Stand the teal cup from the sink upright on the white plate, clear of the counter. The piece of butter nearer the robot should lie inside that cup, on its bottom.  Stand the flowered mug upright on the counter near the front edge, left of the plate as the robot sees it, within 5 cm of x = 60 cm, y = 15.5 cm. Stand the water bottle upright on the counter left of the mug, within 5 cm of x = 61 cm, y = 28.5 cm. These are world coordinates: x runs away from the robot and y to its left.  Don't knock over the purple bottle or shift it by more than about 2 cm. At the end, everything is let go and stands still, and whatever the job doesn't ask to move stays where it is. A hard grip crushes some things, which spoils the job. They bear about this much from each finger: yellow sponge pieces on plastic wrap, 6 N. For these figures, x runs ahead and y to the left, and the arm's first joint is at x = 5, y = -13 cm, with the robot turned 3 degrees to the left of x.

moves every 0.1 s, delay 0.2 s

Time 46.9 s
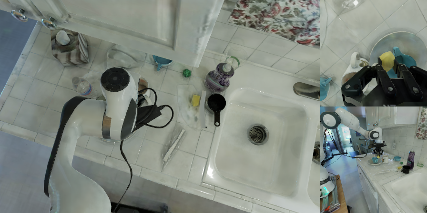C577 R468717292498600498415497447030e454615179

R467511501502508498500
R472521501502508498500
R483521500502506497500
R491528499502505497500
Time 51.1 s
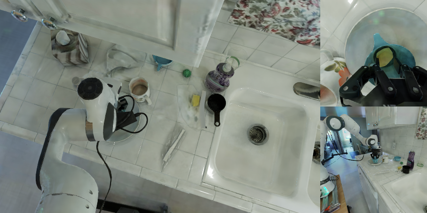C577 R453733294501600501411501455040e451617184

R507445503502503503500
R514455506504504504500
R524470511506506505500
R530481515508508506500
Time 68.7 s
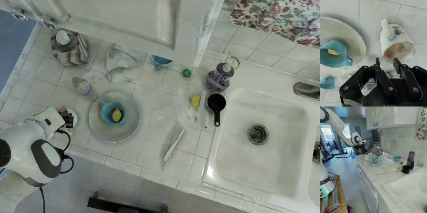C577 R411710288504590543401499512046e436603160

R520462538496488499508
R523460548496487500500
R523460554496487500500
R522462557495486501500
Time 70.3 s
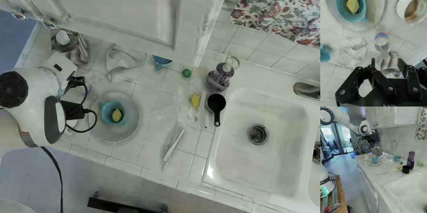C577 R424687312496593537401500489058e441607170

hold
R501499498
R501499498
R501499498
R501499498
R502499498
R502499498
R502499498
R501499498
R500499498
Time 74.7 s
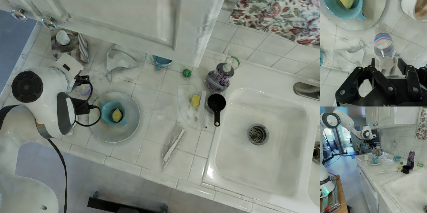C577 R423700318495593538401500489058e443613179

R500500498
R500500498
R500500498
R500500498
R500500498499500500460
R500500498499500500460
R500500498499500500460
R500500498499500500460
R500500498499500500464
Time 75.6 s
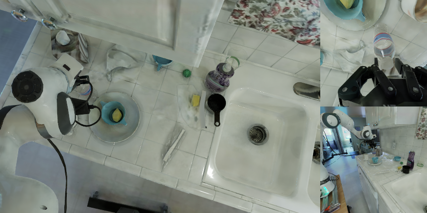C577 R423700318495593537401500489036e443613179

R500499499500500500469
R500495499500500500469
R500490499500500500469
R500480499
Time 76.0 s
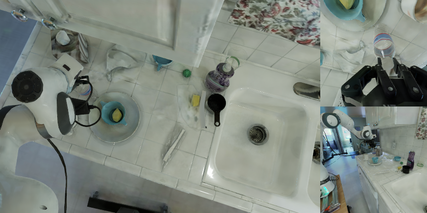C577 R423700318495593537401500489031e442612179

R501470499
R501474499
R500482499
R500492499
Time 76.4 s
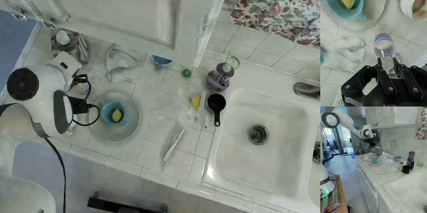C577 R423694318497593537401501489031e442612178

R500498499
hold
hold
R485498500
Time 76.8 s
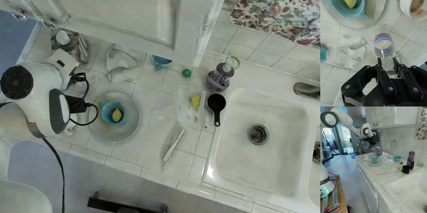C577 R423693317497593537401501489031e442611177

R470497501
R456496501
R462496501
R461497500
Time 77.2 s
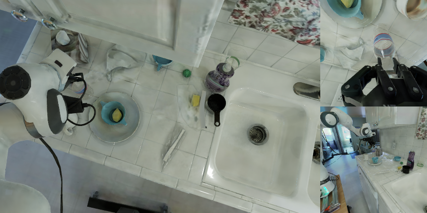C577 R416692317494593537401499488031e441611177

R463497500
R459498499
R467498500
R466499497
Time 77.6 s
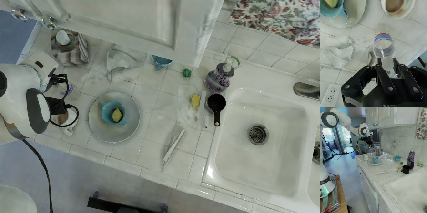C577 R405691315494593537401498488031e438611177

R465499494
R461499490
R468499492
R469499487
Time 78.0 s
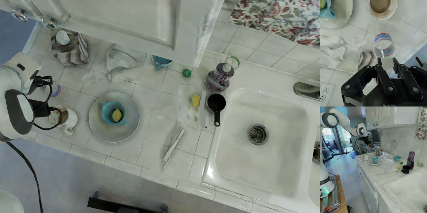C577 R394691313494593536401498488031e435611177

R470498483
R467498477
R474498479501501497490
R475500474501501497490
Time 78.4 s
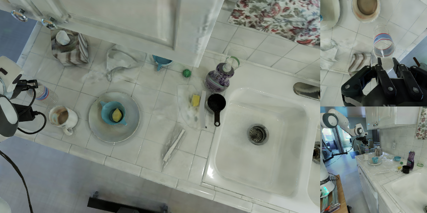C577 R383691309493593536401497488031e433611176

R477501471501501497490
R478502470501501497490
R483509474501500497490
R490514480502500497490
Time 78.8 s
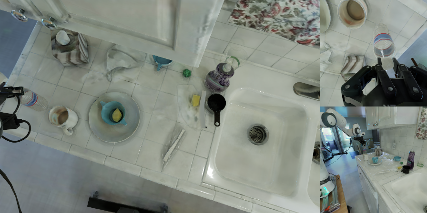C577 R374691302493593535401497488031e430609174

R496518486502501497490
R498517491503501498490
R498513495503501499490
R498510497504500499490
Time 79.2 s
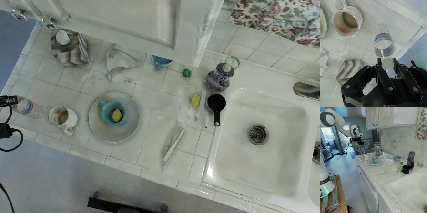C577 R370696296495594534401499488031e429609172

R499509499504500499490
R499508500504500499490
R499509501503500499490
R499509502503500500490
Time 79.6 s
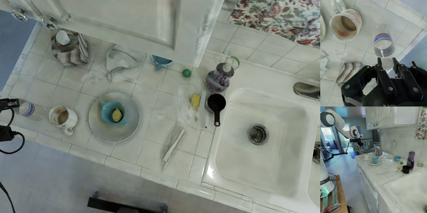C577 R370698296495594534401499489031e429609172

R499508503503500500490
R499508503503500500490
R499507504503500500490
R499506504504500500490
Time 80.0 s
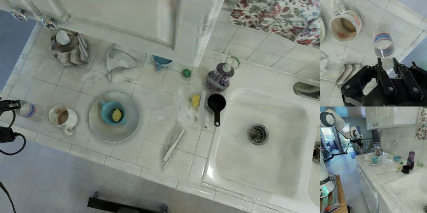C577 R370699295495594534401499489031e429609172

R499505505504500500490
R499504505503500499490
R500503505503500499490
R499503505503500499490
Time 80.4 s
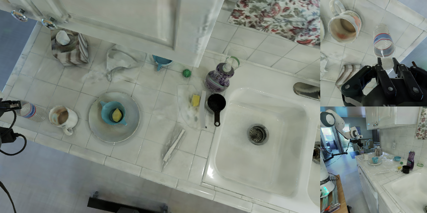C577 R370700295495594534401499489031e429609172

R499503504
R498503502
R499502501
hold
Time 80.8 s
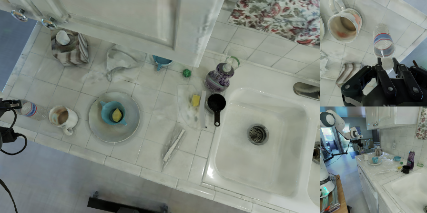C577 R370700296496593537401500489031e429609172

hold
hold
R500501499500500500539
R500501499500500500539
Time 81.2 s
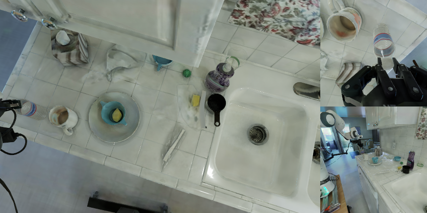C577 R370700296496593537401500489031e429609172

R500501499500500500539
R500499500500500500531
R501492498500500500522
R501486496500500500514
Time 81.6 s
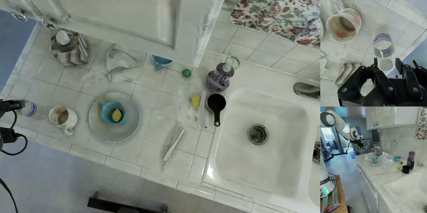C577 R370701296496593537401500489061e429609172

R502470490500500500505
R502454483
R503441475
R504435469
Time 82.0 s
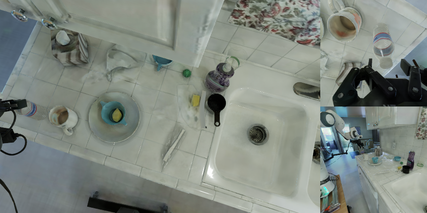C577 R370695295496592539401500490070e429607168

R503451473498498500500
R503470479497497499500
R502488485497497499500
R502499489496497500500
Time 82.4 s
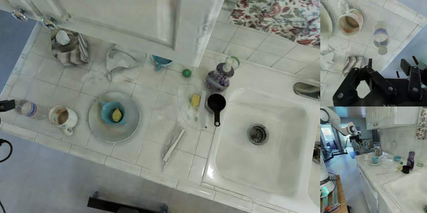C577 R371681291496591540400500491070e429604162

R501502491496497500500
R501500491496497500500
R501498493497497500500
R501497495
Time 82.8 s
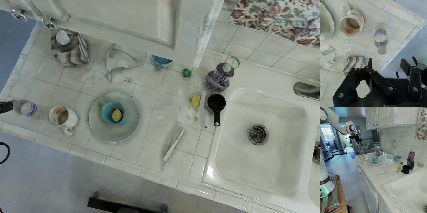C577 R371682289496592538400500490070e429604160

R501496497
R501497499
hold
hold
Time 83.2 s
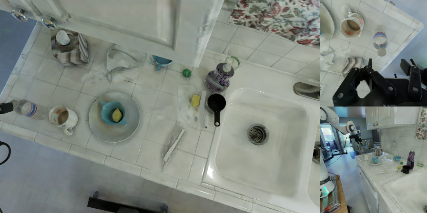C577 R371681288495593537401500488070e429603159

hold
hold
hold
hold
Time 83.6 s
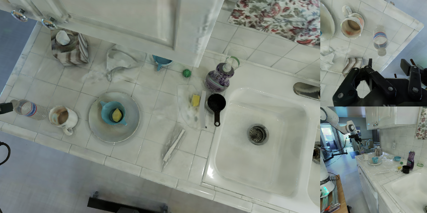C577 R371681288495593537401500488070e429603159

hold
hold
hold
hold
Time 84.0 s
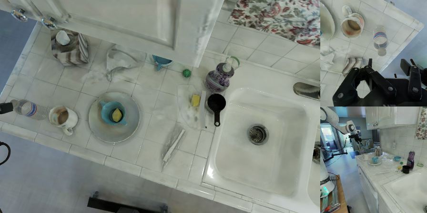C577 R371681288495593537401500488070e429603159

hold
hold
hold
hold
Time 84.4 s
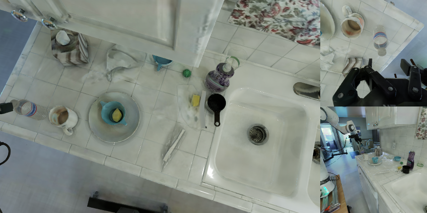C577 R371681288495593537401500488070e429603159

done
